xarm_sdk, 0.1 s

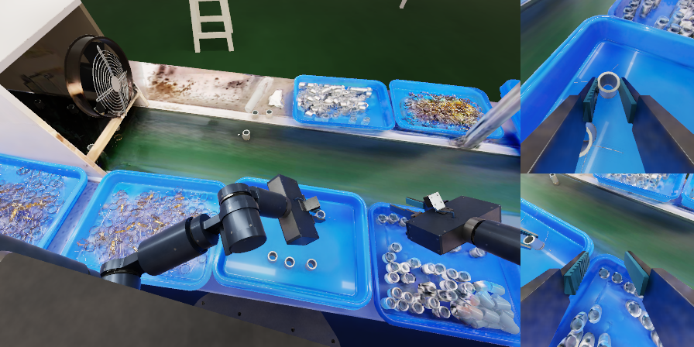R 497 -265 110, 56 43 -71, 61 -80 0, 43. L 447 -72 45, 34 -62 -71, -87 -49 1, 24. Base. Head 14 57. Camera 152 21 675, 52 12 -85, 25 -97 1
right.set_servo_cartesian([496.9, -265.2, 109.8, -179.6, -45.1, 37.1])
right.set_gripper_position(398)
left.set_servo_cartesian([447.3, -72.0, 44.8, 179.2, -44.9, -60.2])
left.set_gripper_position(220)
base.move(0.0, 0.0, 0.0)
head.move(14.4, 57.3)

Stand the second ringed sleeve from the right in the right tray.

right.set_servo_cartesian([497.0, -265.4, 109.6, -179.6, -45.1, 37.0])
right.set_gripper_position(396)
left.set_servo_cartesian([448.6, -72.1, 39.7, 179.3, -45.1, -60.3])
left.set_gripper_position(174)
